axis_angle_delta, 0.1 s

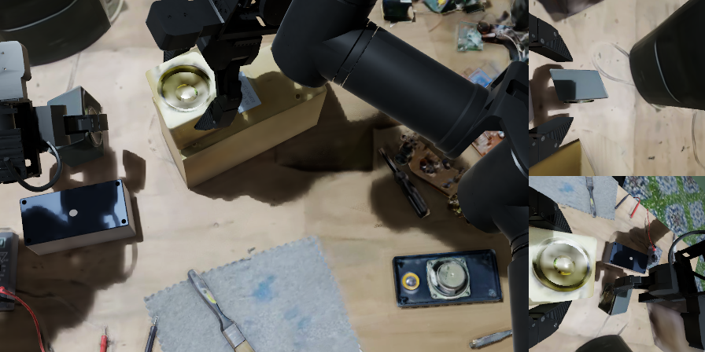R 525 71 217, -18 46 -87, 94 35 -1, 95. L 548 267 121, 37 -2 -93, -4 -100 0, 89. Camera 154 6 1054, 28 -4 -96, -13 -99 0

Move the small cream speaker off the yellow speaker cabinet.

right position: 0.0 0.1 3.0; rotation: 0.83 -0.55 0.08 0.4; gripper: 5.4
left position: 0.0 0.0 0.0; gripper: 8.9
